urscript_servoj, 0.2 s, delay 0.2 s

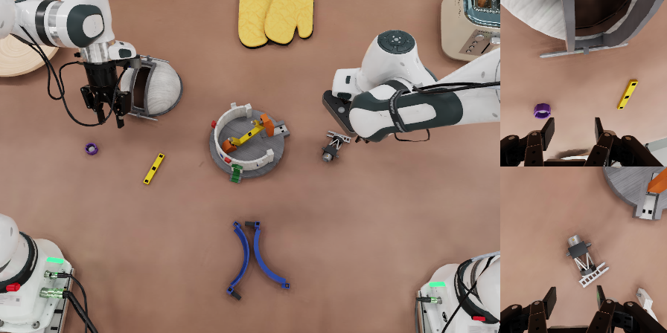R joints 31 6 2 -143 1 149 -93, 389 -264 95, -1 3 -100, 81 59 1, 58. L joints -6 21 -10 -122 -6 109 6, 379 382 88, -58 -3 -81, -25 -95 21, 58. Camera -143 -27 1090, 38 3 -92, 6 -100 0
servoj([0.5469, 0.1032, 0.0298, -2.4953, 0.0250, 2.6084, -1.6279]) # right
rq_move(89) # right
servoj([-0.0980, 0.3688, -0.1779, -2.1373, -0.1126, 1.9108, 0.1106]) # left
rq_move(90) # left

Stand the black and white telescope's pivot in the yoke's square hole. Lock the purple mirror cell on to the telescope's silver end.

servoj([0.5495, 0.0806, 0.0058, -2.5162, -0.0221, 2.6062, -1.6257]) # right
rq_move(88) # right
servoj([-0.1068, 0.3319, -0.1260, -2.1707, -0.0151, 1.8747, -0.0102]) # left
